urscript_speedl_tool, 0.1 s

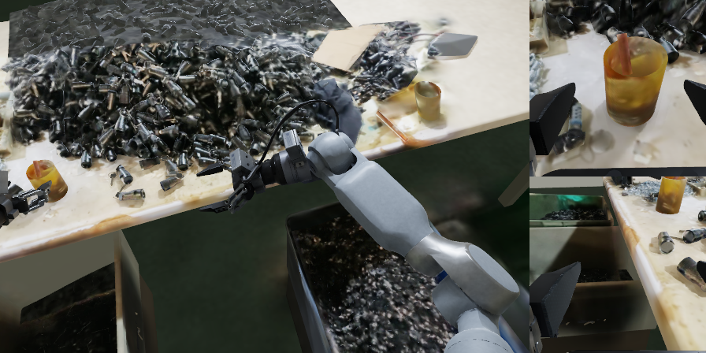R -142 684 483, -96 25 -15, -16 -3 99, 91. L -517 678 504, -6 47 88, 100 4 4, 88. Camera 768, 0 79 61, 100 0 0

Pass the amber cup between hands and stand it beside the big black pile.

speedl(in_tool([0.000, 0.000, 0.000, 0.00, 0.00, 0.00]), a=5) # right
rq_move(16) # right
speedl(in_tool([0.016, -0.009, -0.090, 0.00, 0.02, 0.00]), a=5) # left
rq_move(27) # left
